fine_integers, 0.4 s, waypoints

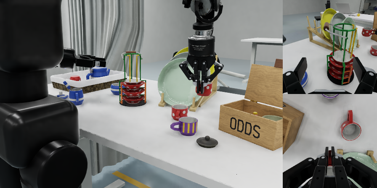R 427 -244 99, 15 5 -99, -28 96 1, 9. L 372 131 153, 76 -63 -13, -64 -77 0, 85. Camera -315 -654 304, 73 64 -26, 66 -75 0
42733,-24425,9945,-4168,29516,430,859,37215,13071,15301,19543,-7104,17104,8496

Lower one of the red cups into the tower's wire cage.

41350,-13602,22784,-7975,28670,720,0,37220,13085,15303,19556,-7109,17083,8480
